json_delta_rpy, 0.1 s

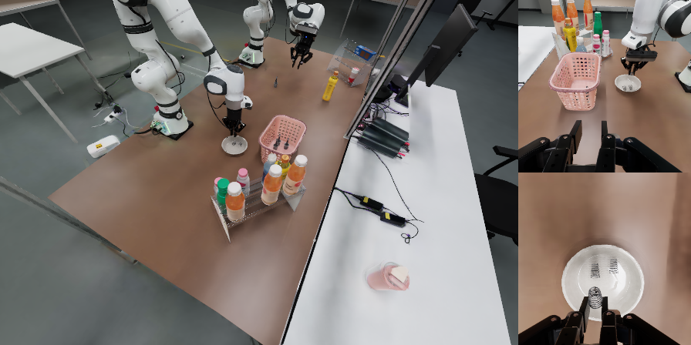R 385 -470 107, -1 -9 -100, 100 6 -2, 19. L 530 -9 344, 4 -82 -57, -100 -7 2, 28. Camera 844 -1156 876, -22 55 -81, 88 46 7

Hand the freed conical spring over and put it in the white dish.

{"right": {"position": {"x": -1.4, "y": -4.3, "z": -14.6}, "rotation": {"roll": -1.0, "pitch": -0.2, "yaw": 0.1}, "grip": 0.00}}
